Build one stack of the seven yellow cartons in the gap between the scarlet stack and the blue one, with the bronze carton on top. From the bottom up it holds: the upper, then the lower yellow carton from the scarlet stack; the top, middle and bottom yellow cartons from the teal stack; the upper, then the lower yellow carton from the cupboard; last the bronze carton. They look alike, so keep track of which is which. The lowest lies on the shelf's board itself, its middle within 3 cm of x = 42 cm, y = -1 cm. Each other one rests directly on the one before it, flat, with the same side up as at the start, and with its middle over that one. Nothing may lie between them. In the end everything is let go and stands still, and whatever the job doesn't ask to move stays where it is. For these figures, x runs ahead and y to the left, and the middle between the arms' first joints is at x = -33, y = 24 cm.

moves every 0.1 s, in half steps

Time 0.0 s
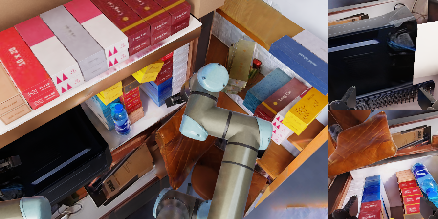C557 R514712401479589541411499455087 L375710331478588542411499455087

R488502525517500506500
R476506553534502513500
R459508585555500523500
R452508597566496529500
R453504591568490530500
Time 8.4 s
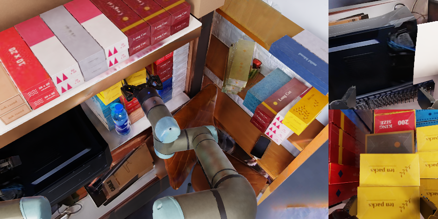C557 R469713430458518589409500458088 L375710331478588542411499455087

R492500510502514501500
R489500513502510501500
R491500512
R494500504
R497500501500500500487
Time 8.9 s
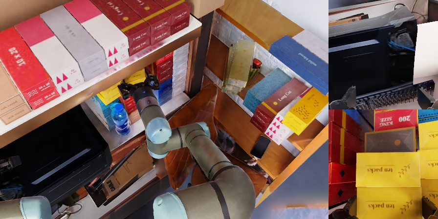C557 R468713432464517592407500463087 L375710331478588542411499455087

R498500499500500500487
R506498479500500500488
R514498458500500500490
R520498441500500500490
R519498443500500500490
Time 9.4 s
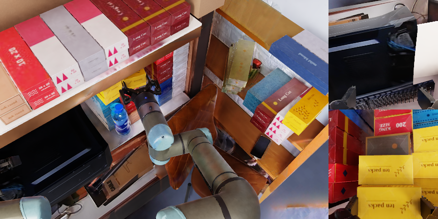C557 R470712424464517592407500463084 L375710331478588542411499455087

R512500462500500500514
R506502483
R504516491
R506528485
R509536478502500501500
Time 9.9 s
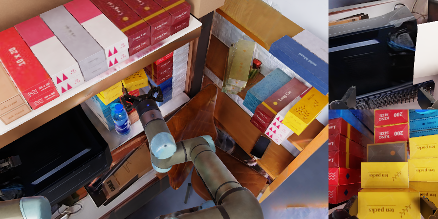C557 R472715419464517592407500463088 L375710331478588542411499455087

R510536474
R513518473496504522486
R511500472490506543486
R509484476481510572488
R508482479476512587500
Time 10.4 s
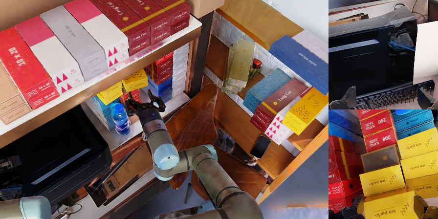C557 R474717413463512592411468469074 L375710331478588542411499455087

R506482489473512593488
R502486494475510589488
R498488499475506589489
R498490499474504591500
R500490500475504589500
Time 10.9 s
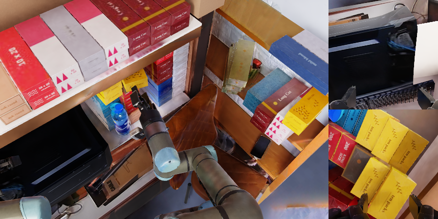C557 R475714412463504593456411487062 L375710331478588542411499455087

R502492501475504583500
R502494501480502569500
R500494500484500558500
R500498500492500533500
R500500500495500513500
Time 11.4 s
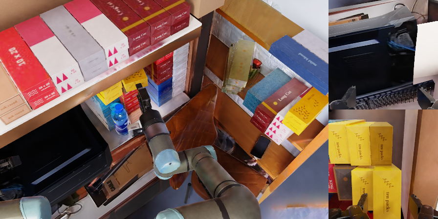C557 R475712412463500593500400500062 L375710331478588542411499455087

hold
hold
hold
hold
R489500528
R476500557
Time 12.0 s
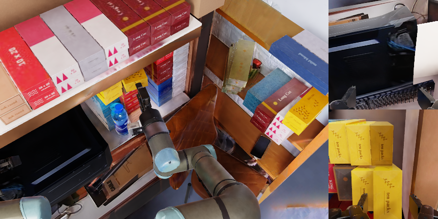C557 R474712415463500593500400500062 L375710331478588542411499455087

R471502570
R475502561
R487500536500498500460
R492498514500498500460
R500500500500498500460
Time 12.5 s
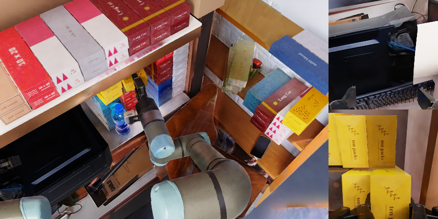C557 R470712425463500593500400500047 L375710331478588542411499455087

R500500500500500500460
R500500500500500500460
R500500500500500500460
hold
hold
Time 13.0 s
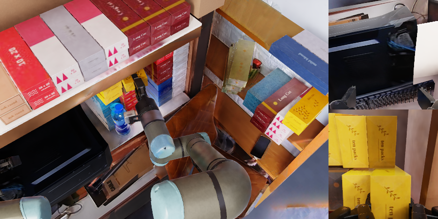C557 R470712425462500593500400500046 L375710331478588542411499455087

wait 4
R501500498
hold
R506496485
R510490474
R509490478
R504494491
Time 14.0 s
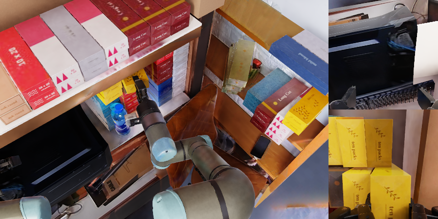C557 R471711421462500593500400500046 L375710331478588542411499455087

hold
hold
R508500484
R517498466500502500490
R532496439500506500490
R542494424500508500490
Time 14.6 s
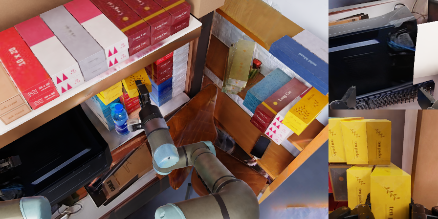C557 R475711414464500593500400500046 L375710331478588542411499455087

R551496410502508501490
R556496410502510501490
R563494413502514501490
R568490417500518500490
R569488436498520499490
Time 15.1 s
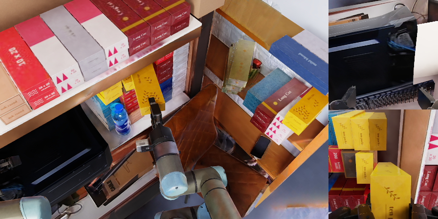C557 R488710396473499596500400499046 L375710331478588542411499455087

R565488454494520498490
R558490477488518498490
R549492489486516497490
R547494507474512496490
R547500518464512495490
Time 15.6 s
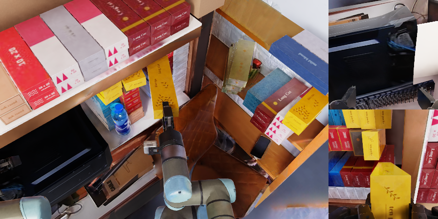C557 R502708391487514598498401514046 L375710331478588542411499455087

R544512525453504495490
R534528530447496493490
R535540531450482492490
R532546529454472491490
R536548529471466493490
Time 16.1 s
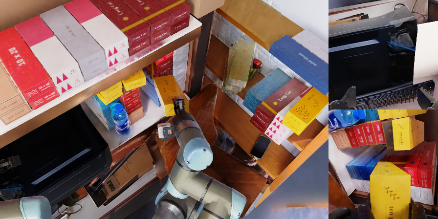C557 R510717397480551584488414550046 L375710331478588542411499455087

R532548527479460494490
R534548524493460497490
R530546518498458499490
R530548511507462503490
R531548508511462506490
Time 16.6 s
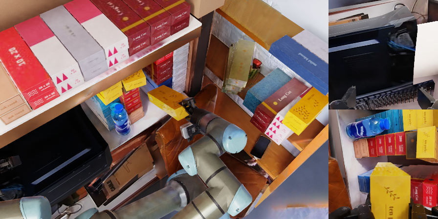C557 R517729401455555571471416547046 L375710331478588542411499455087

R526538504511470506490
R521528501511476506490
R509514499505488504490
R506504500
hold
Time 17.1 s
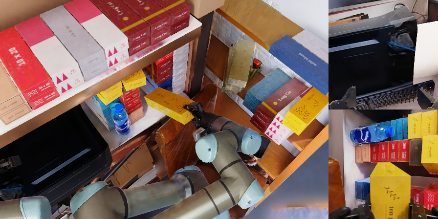C557 R520733402445550567469413538046 L375710331478588542411499455087

hold
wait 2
R493502508
R487504517502502501490
R477508526
R476506529
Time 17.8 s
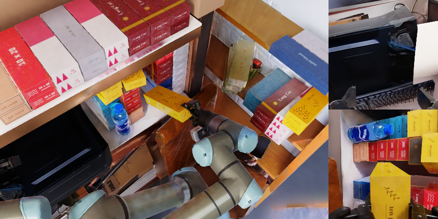C557 R518734405445549568469413538046 L375710331478588542411499455087

R469506535
R468504539
R466504538
R467504537
R476514529
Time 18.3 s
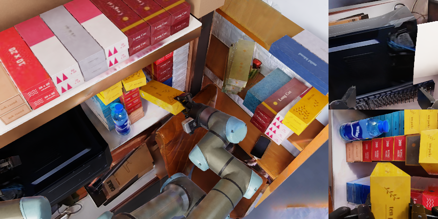C557 R512735413445549568469413538046 L375710331478588542411499455087

R484524524
R490534520
R487540518
R485548516
R485554516
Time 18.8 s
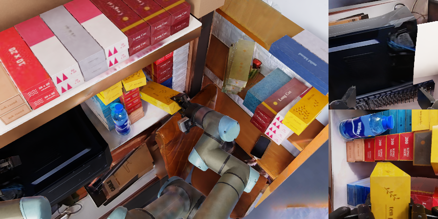C557 R508743418445549568469413538046 L375710331478588542411499455087

R490562515500502500490
R490570515
R492574514
R491574514
R488568515
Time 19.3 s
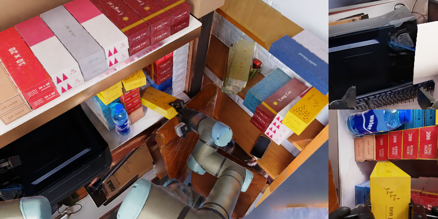C557 R507759422446549568469413538046 L375710331478588542411499455087

R485562516
R479556522502502501490
R477552526503502503490
R456550549504500506490
R439546571506498507490
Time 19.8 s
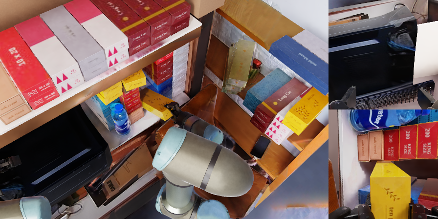C557 R500771430445546570471411536046 L375710331478588542411499455087

R418542593508498507490
R416536598508498507490
R420534594508498507490
R428532582507500505490
R437530570507502505490
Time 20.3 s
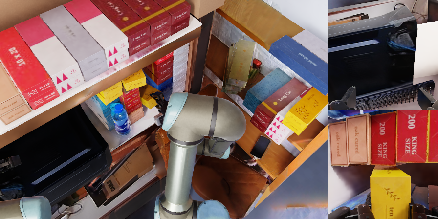C557 R482780451442539572475408530046 L375710331478588542411499455087

R440526567507502505490
R451520556504500506490
R458514548503500503490
R470502534498500499540
R477492526493500495540
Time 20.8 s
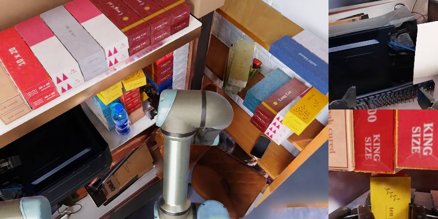C557 R473783463442536573477407528050 L375710331478588542411499455087

R486484514486498491540
R489482511483498487533
R497508503484500485521
R500534500484500485509
R507574494484500485500
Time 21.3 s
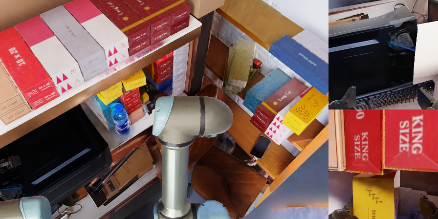C557 R471784464446549568469413538087 L375710331478588542411499455087

R510594491482500487500
R513590488483500487500
R511574487483500487500
R513542483483500487500
R515522478483500487500
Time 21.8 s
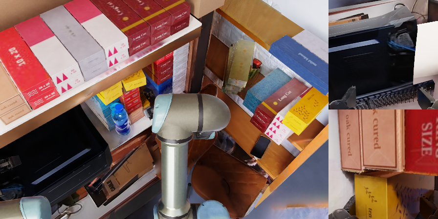C557 R475802461452565559460424551087 L375710331478588542411499455087

R517502477487500489500
R517502479491500490500
R509502486493500495500
R505500493
hold
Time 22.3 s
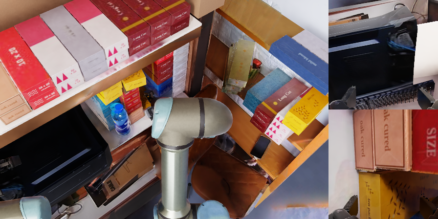C557 R477802458456571555456430556087 L375710331478588542411499455087

hold
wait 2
R502480488504502501493
R505460476505506504493
R511420453508514507493
R516396440511518511500
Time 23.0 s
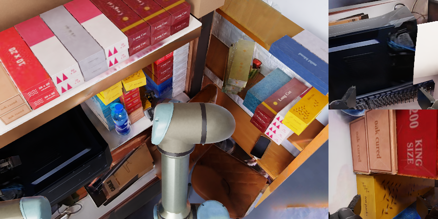C557 R478793452457568560461426555080 L375710331478588542411499455087

R514380428515518512500
R512382430517516513500
R505382429519514512500
R503380430522514510500
R499380429524512511500
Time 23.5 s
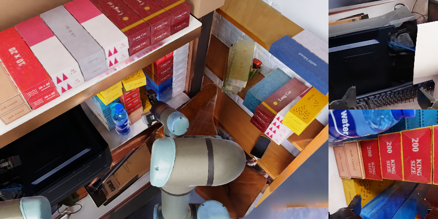C557 R480765436459554574475416547080 L375710331478588542411499455087

R497378428525510512500
R496378432527508513500
R494376438527506513500
R491374445529504513500
R488372448529504513500
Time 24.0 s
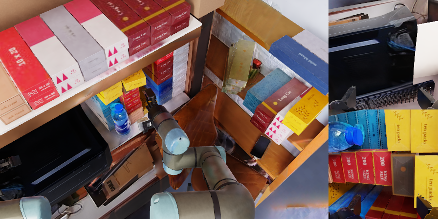C557 R479739423459534585485406531080 L375710331478588542411499455087

R490394460524504511500
R491418469518502509500
R497456486509500505500
R498482493
hold
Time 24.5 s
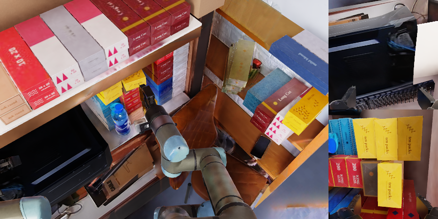C557 R478723417459521589491402519080 L375710331478588542411499455087

hold
hold
R472504534513502505486
R444510569525502512486
R438512584522500510487
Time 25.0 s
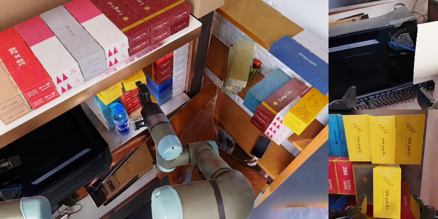C557 R472724424459510590495401509066 L375710331478588542411499455087

R458506572512500507500
R476498553
R481502540504500501500
R490498520504500501460
R495500507506500502460
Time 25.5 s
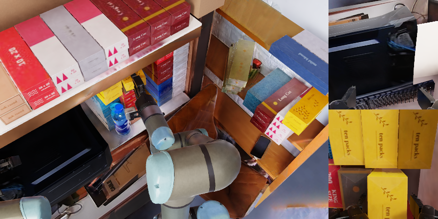C557 R467724434459505591498400504056 L375710331478588542411499455087

R498498499505500504460
R499498497504500501460
R501496496504500501460
R502496494502500501460
R506490483502500501460
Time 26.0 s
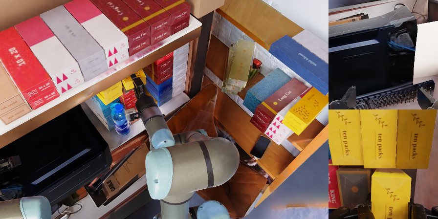C557 R467723433459502591499400502046 L375710331478588542411499455087

R510482474
R510484478
R505492491
hold
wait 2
R508488484496500499490
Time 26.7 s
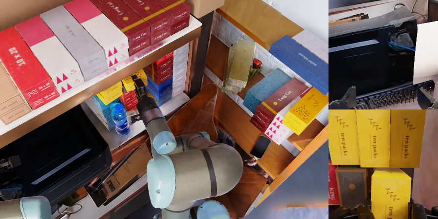C557 R469721430459502591499400502046 L375710331478588542411499455087

R519476467493500497490
R539458436485502494490
R551448417482504491490
R562442398478506490490
R565444392478506490490
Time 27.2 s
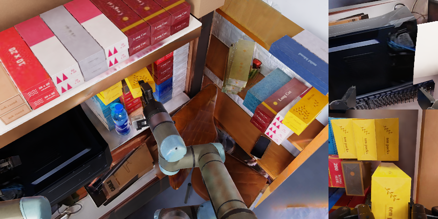C557 R479711413462517591493401516046 L375710331478588542411499455087

R567444391478510491490
R569442391478512491490
R571444416478514491490
R571450437479514492490
R564468473481514493490
